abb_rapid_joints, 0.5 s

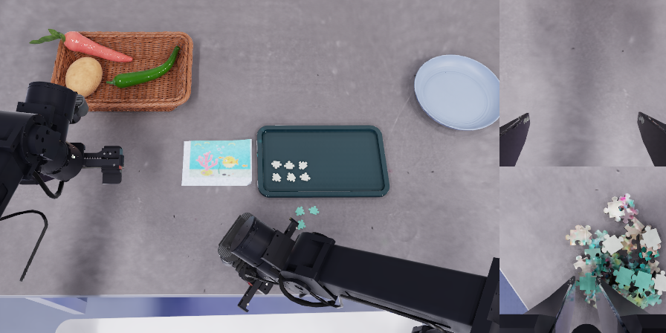R joints 60 89 47 -28 5 3, 175 -32 28, 24 26 -93, 82 -57 5, 16. L joints -7 86 73 -62 -2 -7, 312 264 139, 24 0 -97, -1 -100 0, 87. Camera -4 -3 848, 41 -2 -91, -3 -100 1
T_ROB_R: MoveAbsJ [59.8,88.7,47.5,-27.6,5.3,3.3], vmax, fine, tool0;
T_ROB_R: g_MoveTo 16.3;
T_ROB_L: MoveAbsJ [-6.9,86.2,72.9,-62.3,-2.4,-7.4], vmax, fine, tool0;
T_ROB_L: g_MoveTo 87.0;

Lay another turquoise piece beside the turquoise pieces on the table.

T_ROB_R: MoveAbsJ [55.2,87.1,49.8,-34.4,2.9,-2.4], vmax, fine, tool0;
T_ROB_R: g_MoveTo 15.2;
T_ROB_L: g_MoveTo 87.8;
